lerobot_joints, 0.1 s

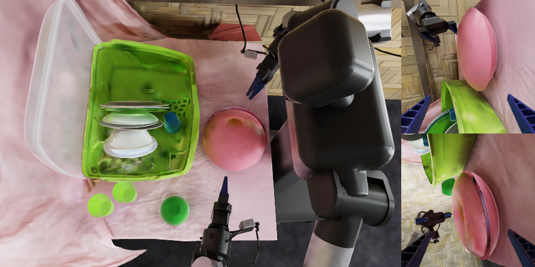R joints 52 -25 -10 -111 -122 63 -118, 121 -200 85, 67 67 -34, -24 -24 -94, 102. L joints -27 64 -51 -82 147 71 -58, 237 126 108, -26 -91 -31, 9 30 -95, 102. Camera 320 284 1261, -1 -28 -96, -100 5 0
{"right_j1.pos": 51.7, "right_j2.pos": -25.0, "right_j3.pos": -10.0, "right_j4.pos": -111.3, "right_j5.pos": -122.5, "right_j6.pos": 63.1, "right_j7.pos": -118.0, "right_grip.pos": 99, "left_j1.pos": -27.3, "left_j2.pos": 63.7, "left_j3.pos": -51.0, "left_j4.pos": -82.0, "left_j5.pos": 146.8, "left_j6.pos": 71.3, "left_j7.pos": -58.2, "left_grip.pos": 99}

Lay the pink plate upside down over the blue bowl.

{"done": true}
